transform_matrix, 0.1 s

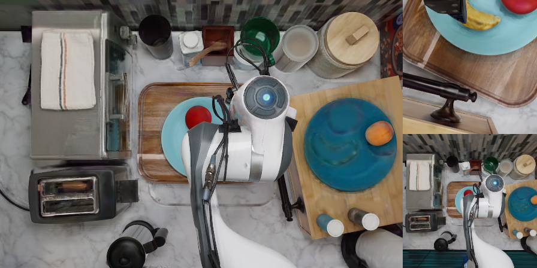R 578 -50 189, 0 -1 -100, 91 41 0, 77. Camera 499 49 1082, 4 0 -100, -1 -100 0
matrix: -0.406 0.914 -0.002 0.578 0.914 0.406 -0.006 -0.050 -0.005 -0.004 -1.000 0.189; gripper: 0.077

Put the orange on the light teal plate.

matrix: -0.429 0.903 0.000 0.573 0.903 0.429 0.002 -0.079 0.002 0.001 -1.000 0.202; gripper: 0.078
